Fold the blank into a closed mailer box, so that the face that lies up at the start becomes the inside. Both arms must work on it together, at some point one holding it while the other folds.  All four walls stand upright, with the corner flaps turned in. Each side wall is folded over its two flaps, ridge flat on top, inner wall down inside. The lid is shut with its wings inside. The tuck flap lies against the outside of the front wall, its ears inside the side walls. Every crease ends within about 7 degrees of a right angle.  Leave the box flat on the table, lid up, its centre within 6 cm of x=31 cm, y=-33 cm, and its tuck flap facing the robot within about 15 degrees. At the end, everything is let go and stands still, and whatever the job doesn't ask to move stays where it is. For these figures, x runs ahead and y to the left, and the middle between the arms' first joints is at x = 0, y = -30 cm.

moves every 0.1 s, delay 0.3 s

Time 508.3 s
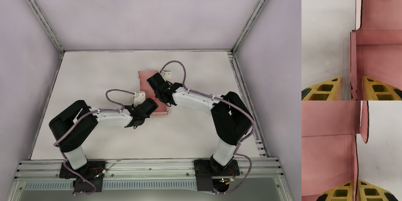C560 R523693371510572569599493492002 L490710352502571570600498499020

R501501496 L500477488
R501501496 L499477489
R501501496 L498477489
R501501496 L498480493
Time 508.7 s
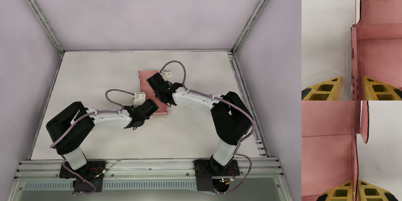C560 R523693371510572569599493492002 L490708349502572569600499498020

R501501497 L498483497502498499500
R501501497 L492484499503498499500
R500500498 L486482498503498498500
R500500498 L480480500501499495500
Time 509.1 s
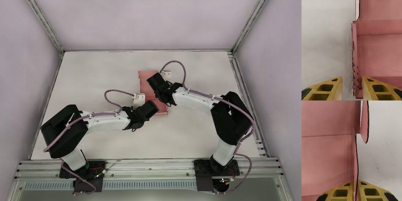C560 R523693371510572569599494492002 L490705346502573568600499498020

R500500498 L475483500499500493500
R500500498 L475487504494503488500
R500500498 L479490506490506483500
R500500498 L487489507489509479500
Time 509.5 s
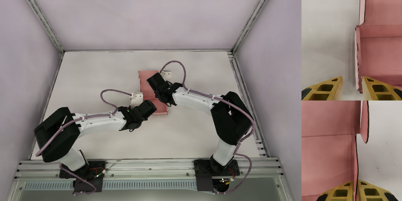C560 R523693371510572569599494492002 L486700346504572569600495499020

R500500498 L493488508489511476500
R500500498 L500488508489513475500
R500500498 L503487509489513474500
L508486511490514473500
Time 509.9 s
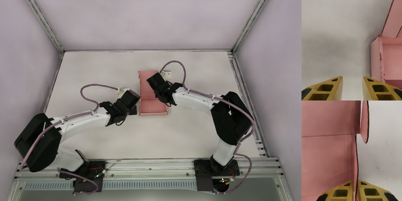C560 R523693371510572569599494492002 L477697349516577561598479501020

L511482514491514472500
L516478518492515471480
L518478521492515471480
L517482519490515472493
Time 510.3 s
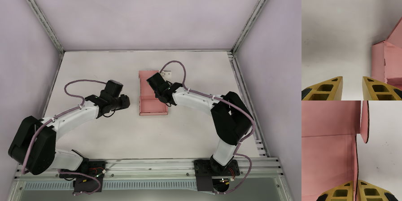C560 R523693371510572569599494492002 L472695353535579550591459502020

L516483516490514472500
L514483514490513473500
L513483510491513475500
L512484508493512478500
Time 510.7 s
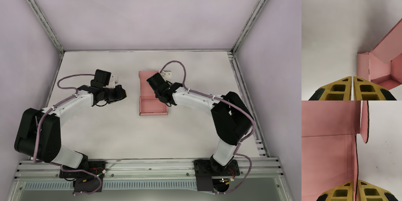C560 R523693371510572569599493492002 L473691361557572540578438501000

L512485502496510483500
L510486501496508485500
L509486502496508486500
L506487507496507486500
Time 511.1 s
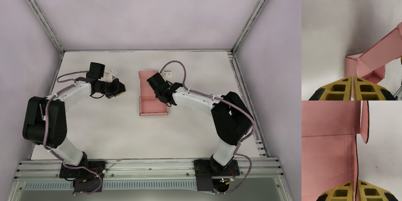C560 R523693371511572569599493492002 L474688365570564531567426503000

L505488507496507486500
L505489505496507486500
L505489502497506488500
L505490500498505490500
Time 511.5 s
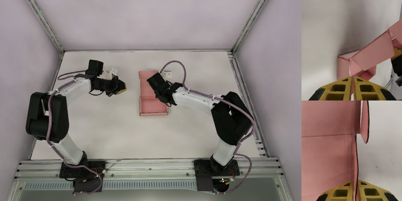C560 R523693371511572569599493492002 L475686367577558526559420504000

L505490498499504492500
L505490499500504494500
L504491500500503494500
L504492500500503494500
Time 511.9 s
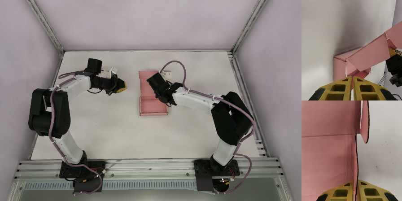C560 R523693371511572569599493492002 L475685368581555523555417505000

L503493500500503495500
L502496500500502497500
L501497499
hold
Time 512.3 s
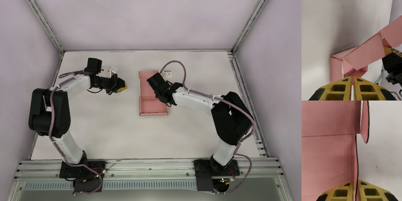C560 R523693371510572569599493492002 L476683368583552521552415504000

hold
hold
hold
R500500498503500501500
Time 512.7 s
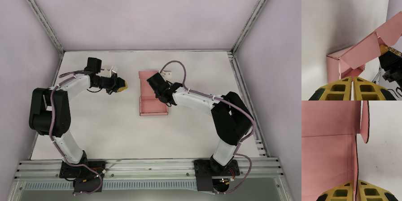C560 R523693371510572569599493492002 L476683367584550520551414504000

R500500496507499501500
R501499494511499501500
R501500495514500500500
R500500497515500500500
R500499499516501500500
R500500498516500500500
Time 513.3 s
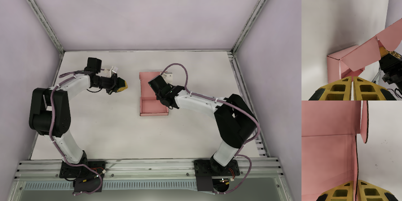C560 R524693368508569571600495493002 L476683367584550520551414504000

R500500498516501500500
R500500498516501499500
R500500497516501499500
R500500497516501499500
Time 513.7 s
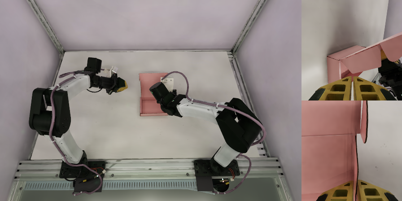C560 R524693367506560580600497494002 L476683367584550520551414504000

R500501496516501499500
R500501496516501499500
R500501496516501499500
R500501496516501499500
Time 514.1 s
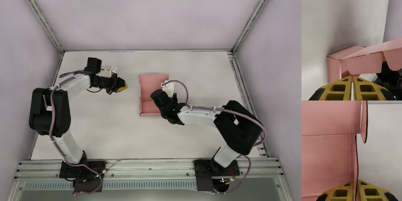C560 R524693365506548587600499494002 L476683367584550520551414504000

R500501496517502499500
R500501496517502499500
R500501496516502499500
R500501497512502499500
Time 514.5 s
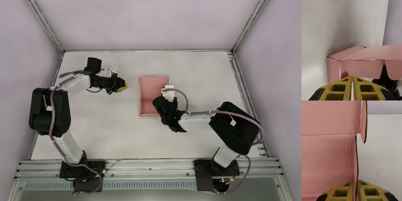C560 R524693364505535594600500495002 L476683367584550520551414504000

R500500498508502499500
R501500499505501499500
R501500498504502499500
R502501498503502499500
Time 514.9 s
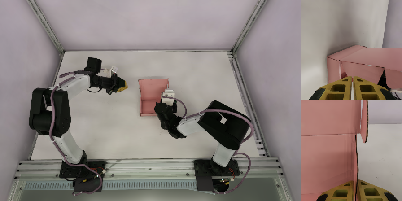C560 R524693363505525597600501495002 L476683367584550520551414504000

R502501499503502499500
R502501499502502500500
R502500499
hold
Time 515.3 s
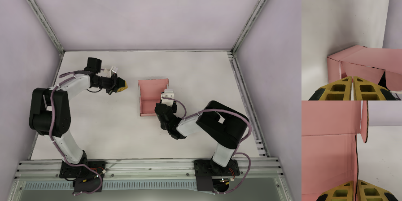C560 R524693363505522597600500495002 L476683368584551520551414504000

hold
hold
hold
hold
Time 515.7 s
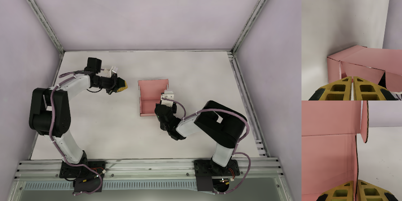C560 R524693363506521598600500494002 L476683368584551520551414504000

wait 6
R500501500
R499501500
R499501500
hold
R499501500500500500524
R499500501500500500524
R498500501500500500516
R497497501
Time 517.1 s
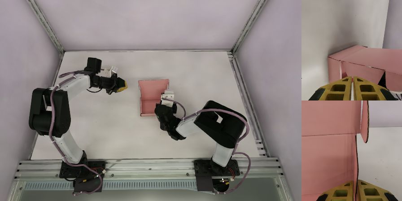C560 R524693363507521598600500493005 L476683367584551520551414504000

R497496501
R497496501
R497494496
R496493491
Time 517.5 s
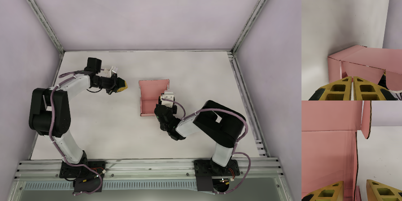C560 R524694362508522597600498493024 L476683367584551520551414504000

R497491487
R500489485
R503486484502501504500
R503485484502501504500
R503486484502502504500
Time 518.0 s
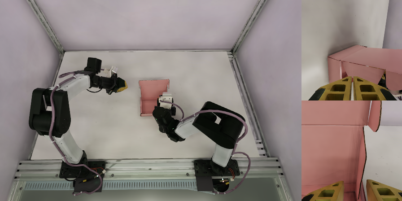C560 R522695359506523597600495495024 L476683367584551520551414504000

R503487485501502504500
R505490489501502504500
R507488492494502504500
R508487494487503504500
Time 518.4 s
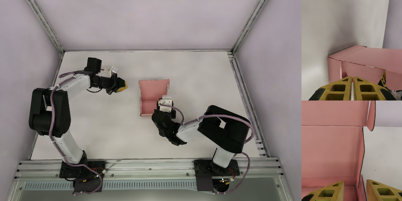C560 R522692355505522597600496496024 L476683367584551520551414504000

R506482494482502504500
R502482495478501505500
R503495494481500503500
R507506494485500501500
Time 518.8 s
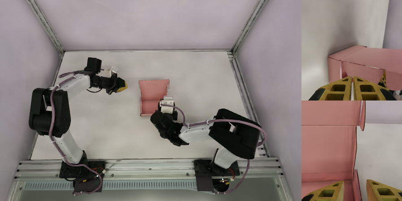C560 R523689352507527596600496494024 L476683367584551520551414504000

R507510495490500500500
R503503498494500502500
R500497501497500504500
R499494502499500505500
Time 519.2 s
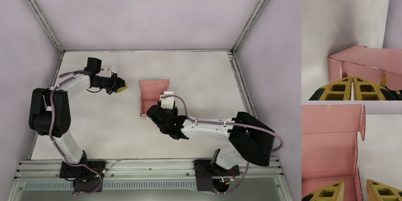C560 R523686350507541591600496494024 L476683367584551520551414504000

R497491503500500506500
R496490502501500505500
R497492502501500504500
R499496501
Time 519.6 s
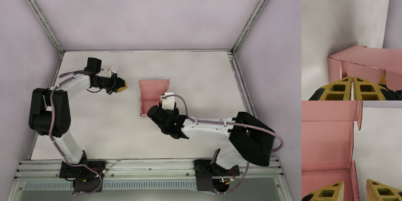C560 R525688349508545589600495494024 L476683367584551520551414504000

hold
hold
hold
R509501500499499501500
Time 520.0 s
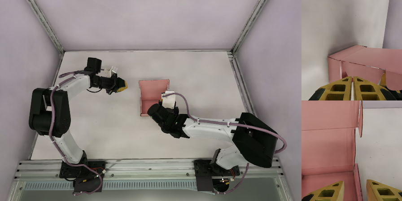C560 R524686350506544589600499494024 L476683367584551520551414504000

R517501500498498502500
R524503499492495506500
R526509497487491509500
R523513495483487511477
R521518492480483511477
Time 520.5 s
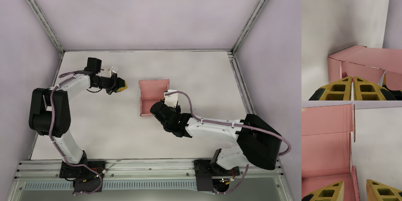C560 R527685351505545589600503493024 L476683367584551520551414504000

R516522492478480511492
R513525493477479512500
R506526498477477513500
R499524501477476514500
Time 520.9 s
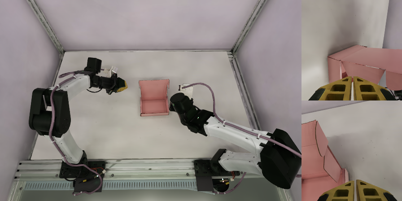C560 R537682353493554584598519496000 L476683367584551520551414504000

R490517507479475516500
R483510512480475518500
R480506515482476519500
R481506514482477520500
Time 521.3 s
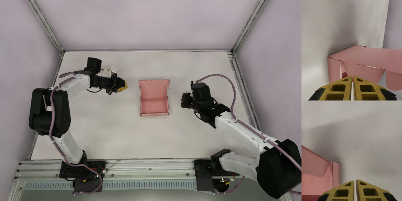C560 R546688356474570567594534500000 L476683367584551520551414504000

R482507513482477520500
R484507512481478521500
R485507511481478521500 L504502505499503499500
R486507510480479521500 L508504508497505498500
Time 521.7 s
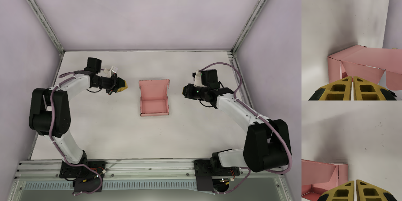C560 R545689363456574551587549506000 L476683367584551520551414504000

R485508508480480521500 L513506512496508496500
R485508506479480522500 L517509514495510495500
R480508502478481523500 L520511509494511495500
R476508499477482523500 L522510505494512494500
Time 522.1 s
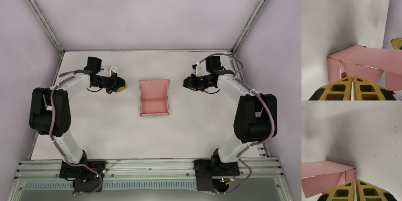C560 R544689374436571529575565508000 L476682370584551519551414504000

R470507490476483523500 L526507501494513494500
R466505482475483524500 L529507498493514493500
R464504478479488519500 L529507495493513493500
R462503477484492514500 L528507493493512494500
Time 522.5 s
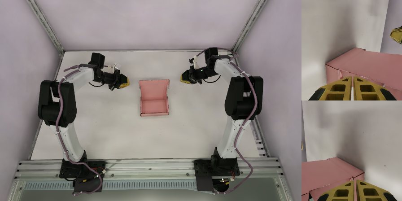C560 R540691381422562508563578507000 L480684374587549511549413504000

R469502478489495510500 L521506493494509495500
R472502484491497508500 L520506494495507496500
R477504487492499507500 L519506495496505496500
R478504490493499506500 L520507496497504496500
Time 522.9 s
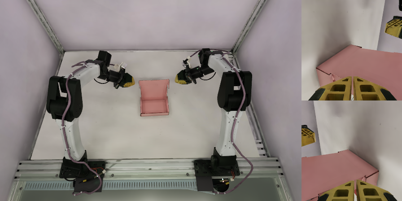C560 R531691378416554494554584504000 L486684373589546502546411503000

R480503491495499506500 L518507497496504497500
R481500492497499506500 L517507499496503497500
R482500492497499506500 L515508500497503497500
R482499492498499506500 L516508501497502497500
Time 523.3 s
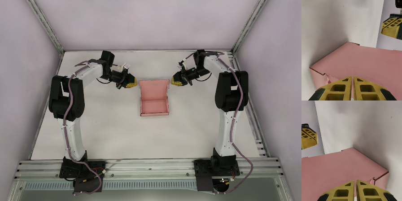C560 R528692376416553491553585500000 L488684372589546500546411503000

R481496493499498506500 L517508502498502497500
R481495492499498506500 L517508502498502497500
R482494492499498506500 L516509501498502497500
R486494493499499506500 L513510501498502497500
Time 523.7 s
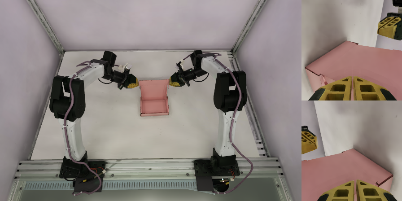C560 R525693376416553491553585498000 L490684371589546499546411503000

R489495493499499506500 L511510501498502498500
R491495492499498506500 L510511500497502498500
R491495492499498506500 L509511499497503498500
R491495492499498506500 L509511499497503498500
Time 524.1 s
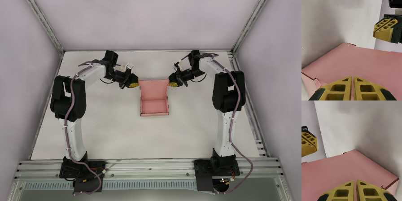C560 R523693376416553491553585497000 L492683372589545499545411503000

R491495492499498506500 L508509500498503498500
R492495493499498505500 L506502501
R494496495500498504500 L503495503
R497497498 L502493503
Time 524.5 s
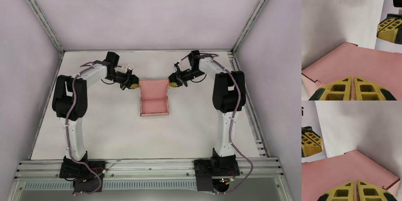C560 R522693375415551490552586497000 L493687371589545496545411506000

L501496502
hold
hold
hold
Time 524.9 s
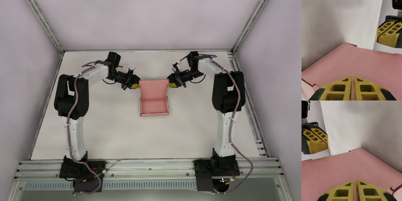C560 R520692374413548489549587496000 L494685372590543496543410505000

R500500495 L501501495
R499500491 L502501490500499500500
R499500488 L502502487
R499500490 L501501484
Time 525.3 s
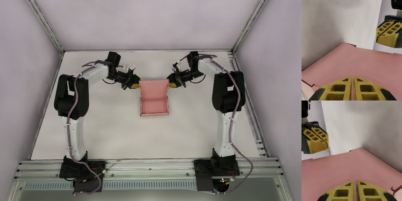C560 R520692374413548489548588497000 L494685372590543496543410504000

R499502489 L500494484
R500504488 L499489484
R500506486 L499489482
R499505486 L499491482
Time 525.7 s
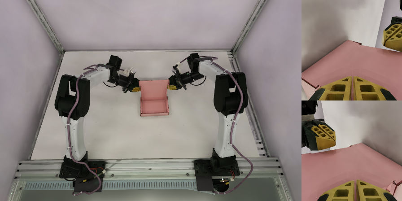C560 R520691370413548489548588498000 L495690369590543494544410506000

R499505486 L499493482
R499505487 L499494482
R499506488 L499495482
R499507489 L499495483
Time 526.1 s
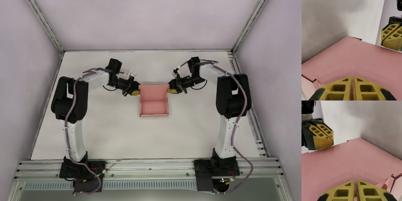C560 R521693364413548488548588498000 L495690364590543494543410505000

R499506492 L499495488
R499505494 L498495490502498501500
R499505495 L498495491502498501500
R499506494 L498496489501497501500
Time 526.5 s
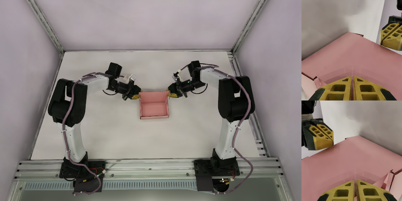C560 R521694359413548488548588498000 L496691358590542494543410505000

R499505495 L498496491501497501500
R499506496 L498497491501497502500
R500506496 L498497492501498502500
R500505497 L497497492501498502500
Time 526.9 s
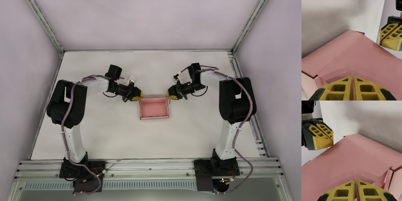C560 R521695357413548489548588499000 L496692356591542494542409505000

R499504499 L497496494501498502500
R499502501 L497495495501497502500
R499502501 L497494496501497502500
R499502500 L497494496501497502500
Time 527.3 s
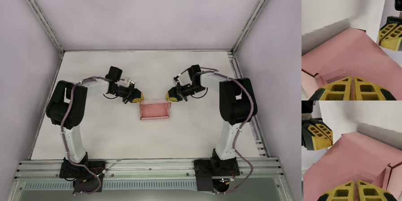C560 R521696355413548489548588499000 L496693355591542494542409505000

R500502500 L497494497501497502500
R500502500 L497495498501498502500
R500502500 L498498500
R500502500 L498502500
